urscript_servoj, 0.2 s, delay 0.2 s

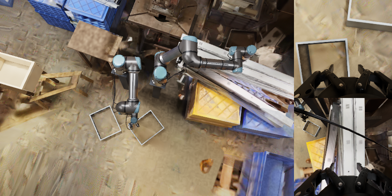R joints 14 -61 70 -99 -90 22, 301 -837 1025, 0 -1 -100, 99 -12 0, 82. L joints 285 21 69 -179 -88 -124, -436 -65 166, 3 -3 -100, 66 75 0, 88. Camera -596 -256 3012, 17 5 -98, 29 -96 0
servoj([0.2505, -1.0648, 1.2220, -1.7291, -1.5747, 0.3768]) # right
rq_move(15) # right
servoj([4.9681, 0.3693, 1.2067, -3.1278, -1.5369, -2.1607]) # left
rq_move(0) # left

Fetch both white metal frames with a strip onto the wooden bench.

rq_move(16) # right
servoj([5.0572, 0.4734, 1.1699, -3.2123, -1.5689, -2.1603]) # left
